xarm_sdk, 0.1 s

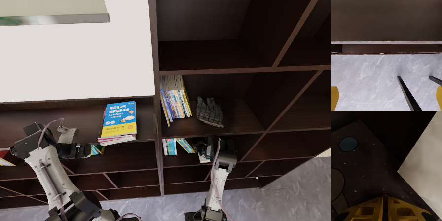R 457 -271 52, 65 29 -70, -61 -35 -71, 3. L 271 385 411, 43 -2 -90, 0 -100 2, 94. Camera -65 -19 993, 70 -4 -71, -7 -100 -1
right.set_servo_cartesian([456.5, -270.6, 51.8, -134.7, -2.7, -63.0])
right.set_gripper_position(30)
left.set_servo_cartesian([271.0, 385.5, 411.0, 178.8, -25.7, 0.7])
left.set_gripper_position(850)

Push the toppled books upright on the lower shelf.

right.set_servo_cartesian([453.0, -236.6, 47.0, -133.2, -0.1, -58.7])
right.set_gripper_position(26)
left.set_servo_cartesian([271.1, 385.5, 411.1, 178.8, -25.8, 0.7])
